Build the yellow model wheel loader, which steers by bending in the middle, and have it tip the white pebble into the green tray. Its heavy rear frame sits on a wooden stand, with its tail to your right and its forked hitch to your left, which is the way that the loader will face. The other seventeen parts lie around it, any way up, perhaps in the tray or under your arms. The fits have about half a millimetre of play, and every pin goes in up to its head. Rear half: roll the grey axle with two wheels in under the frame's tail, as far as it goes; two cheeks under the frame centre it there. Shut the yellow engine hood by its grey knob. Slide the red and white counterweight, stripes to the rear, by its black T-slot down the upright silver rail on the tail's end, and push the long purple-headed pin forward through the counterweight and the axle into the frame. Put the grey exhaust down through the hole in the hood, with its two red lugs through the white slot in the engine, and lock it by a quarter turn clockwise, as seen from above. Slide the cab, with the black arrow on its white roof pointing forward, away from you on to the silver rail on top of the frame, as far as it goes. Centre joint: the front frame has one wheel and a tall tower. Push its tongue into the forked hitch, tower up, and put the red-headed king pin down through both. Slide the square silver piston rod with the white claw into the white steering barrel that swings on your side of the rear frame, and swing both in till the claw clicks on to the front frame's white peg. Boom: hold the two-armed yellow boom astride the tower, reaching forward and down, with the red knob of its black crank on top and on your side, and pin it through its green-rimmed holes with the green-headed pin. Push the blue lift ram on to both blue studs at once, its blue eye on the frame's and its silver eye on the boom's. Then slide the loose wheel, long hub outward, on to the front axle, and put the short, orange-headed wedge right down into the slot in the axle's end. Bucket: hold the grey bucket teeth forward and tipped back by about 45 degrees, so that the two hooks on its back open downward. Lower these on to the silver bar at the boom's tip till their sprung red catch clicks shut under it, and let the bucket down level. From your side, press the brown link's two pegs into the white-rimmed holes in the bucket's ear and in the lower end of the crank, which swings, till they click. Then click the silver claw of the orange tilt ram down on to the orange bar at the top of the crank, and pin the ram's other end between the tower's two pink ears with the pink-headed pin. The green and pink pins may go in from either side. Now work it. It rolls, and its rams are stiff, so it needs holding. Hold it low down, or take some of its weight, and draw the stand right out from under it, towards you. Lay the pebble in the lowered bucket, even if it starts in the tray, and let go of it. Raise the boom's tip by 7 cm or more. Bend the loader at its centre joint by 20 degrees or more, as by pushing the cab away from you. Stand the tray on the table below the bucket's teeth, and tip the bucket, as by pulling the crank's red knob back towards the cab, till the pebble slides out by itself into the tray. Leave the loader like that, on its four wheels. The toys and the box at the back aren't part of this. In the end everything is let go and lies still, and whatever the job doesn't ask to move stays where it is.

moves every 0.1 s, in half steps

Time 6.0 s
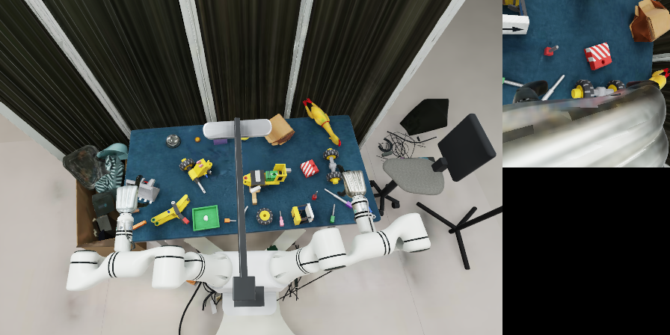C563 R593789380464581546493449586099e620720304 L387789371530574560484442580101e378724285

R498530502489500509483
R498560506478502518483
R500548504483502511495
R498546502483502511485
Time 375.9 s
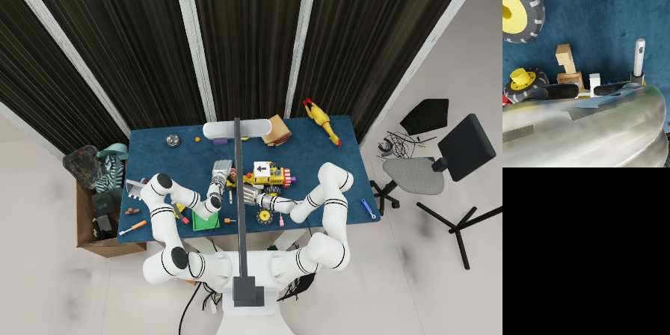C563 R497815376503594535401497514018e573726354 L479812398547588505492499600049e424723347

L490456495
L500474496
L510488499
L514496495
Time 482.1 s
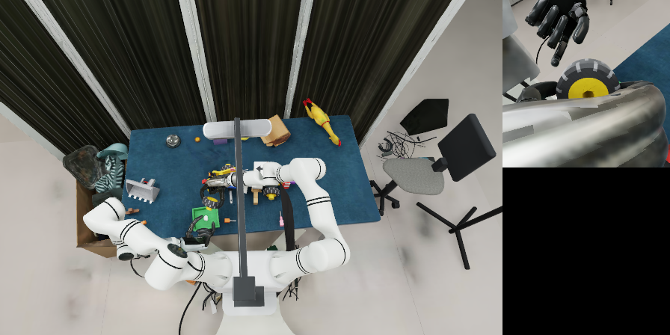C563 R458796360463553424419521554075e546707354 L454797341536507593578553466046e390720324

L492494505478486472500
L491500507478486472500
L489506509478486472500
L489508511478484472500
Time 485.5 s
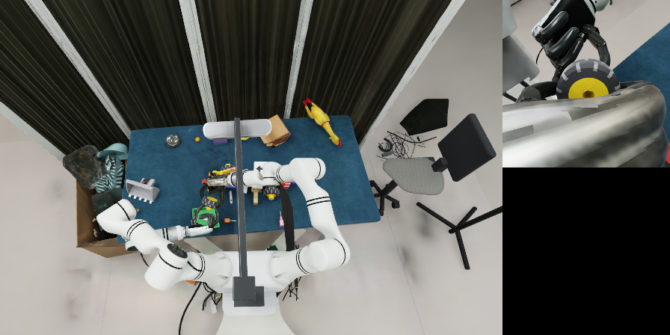C563 R458796361463554424419521554075e546707354 L455801356525520595593524470035e395730327

L500500502500500500460
L500500500500500500482
L500500500500500500482
L500500500500500500482
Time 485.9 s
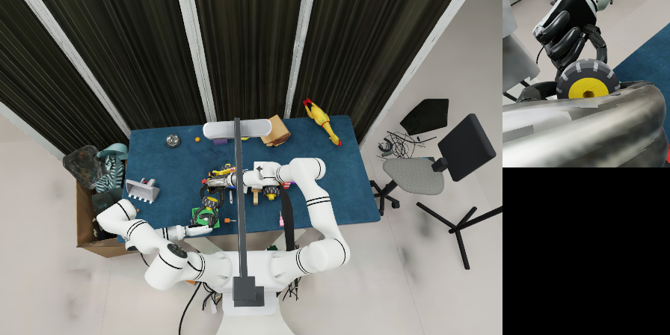C563 R458796360463554424419521554075e546707354 L455801356525520595592524470024e395730327

hold
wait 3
R498498500498500502515
R498498500498500502515
R498498500500500500511
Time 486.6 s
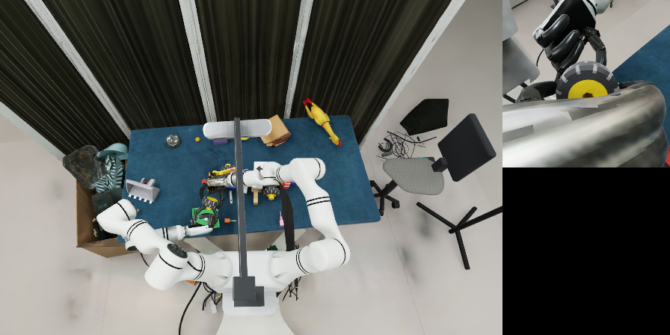C563 R457795360462552424419520554077e546707354 L455801356525521595593524470024e395730327

hold
R504506500
R506506502
R506506502
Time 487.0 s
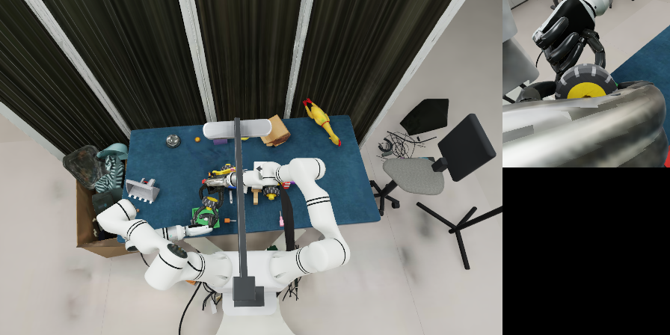C563 R457795360462552424419520554078e545707354 L455801356525521595592524470024e395730327

R506506500
R506506502
R506504502
R506506502
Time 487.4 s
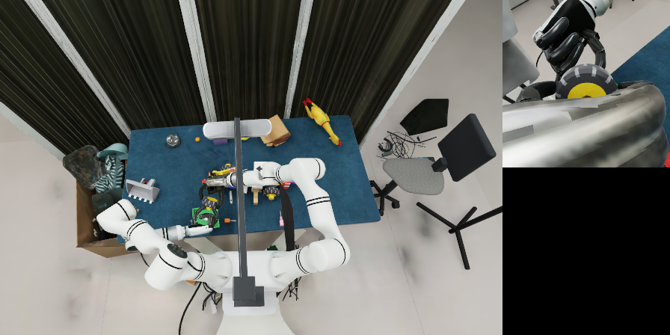C563 R457795360462552424419520554078e545707354 L455801356525520595592524470024e395730327

R506506502
R506506502
R506506502
R506506502
R504504502
R504504502
R504504502
R504504500
R504504500
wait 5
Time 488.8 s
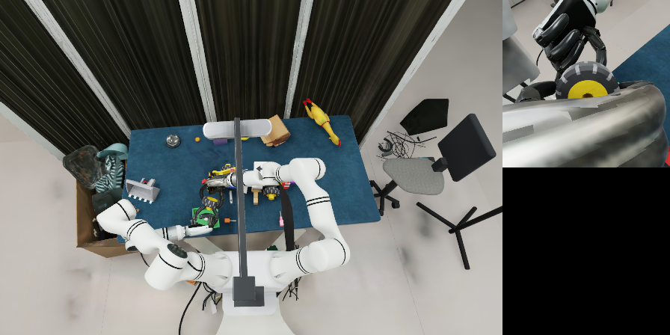C563 R458796360463553424419521554078e546707354 L455801356525520595592524470024e395730327

R502500500500500500516
R502500500500500500516
R507492513500500500509
R512484523
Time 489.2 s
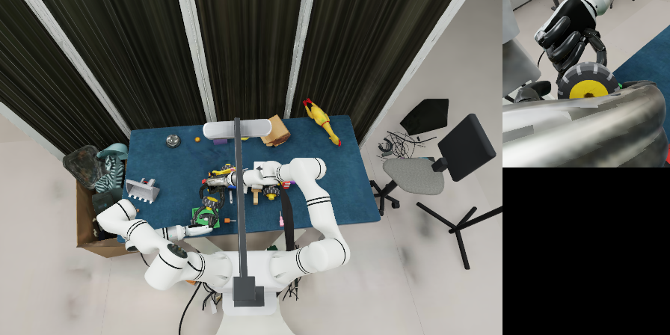C563 R458794362462552423419521555090e546706354 L455801356525520595592524470024e395730327

R515482531
R514484527
R516484527
R516482527
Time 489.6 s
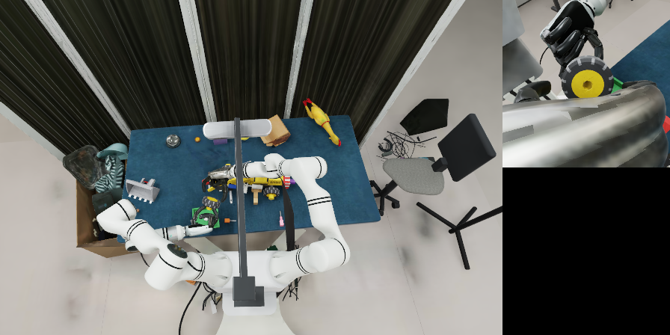C563 R461790368462552424419521555090e546704353 L455801356525520595592524470024e395730327

R509490517
R504498504
hold
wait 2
R530504497512490499494 L516516501490490503490
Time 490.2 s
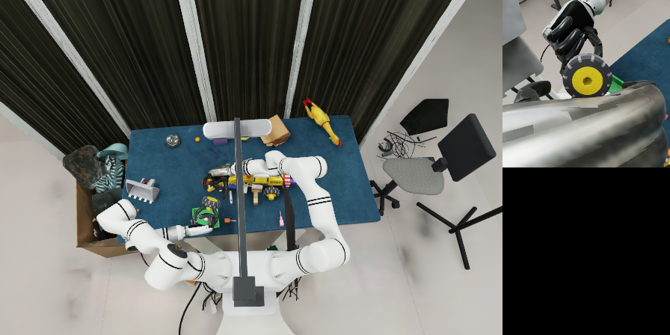C563 R463790369464555424418520553090e547703353 L455801356524522595593524471024e395730327

R559504493524482498494 L530530502480480504490
R544500498516490499500 L524522500484486503490
R542498498516490501490 L524524500484486503490
R559500495524482500490 L532534503480478504490
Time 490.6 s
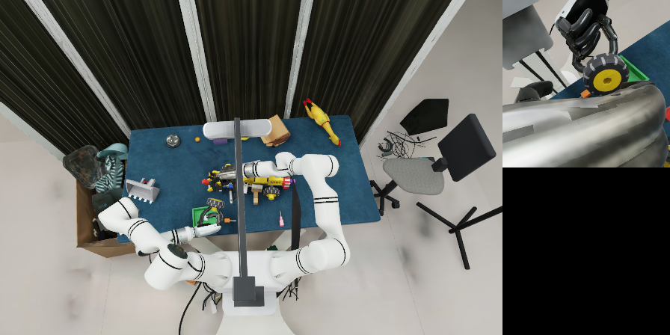C563 R474791368474567431412512546083e555700353 L461807357510534593595524481024e396730328

R544500500516490499500 L528524500484484503490
R544500498516490501492e546498498 L526526500482484502490
R561502495524484500491e559496493 L530534502478478504490
R546500500516490499500 L526522498484486501490
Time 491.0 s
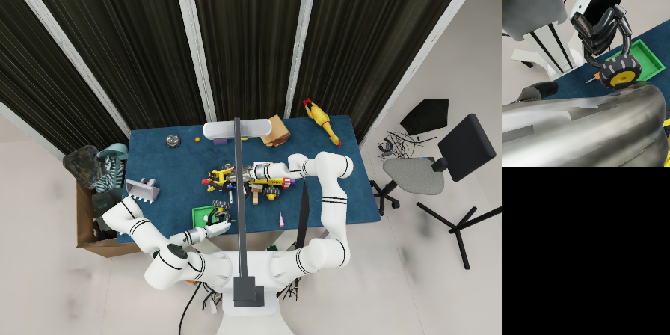C563 R485792367480577439408507539071e565698352 L466813357497546589597524490024e398733329

R542496500516488499491 L526524498482486500490
R558500497526480500491 L532534503478478504490
R546502500516490499500 L530522499484486501490
R546502498516490499491 L528524496482486500490
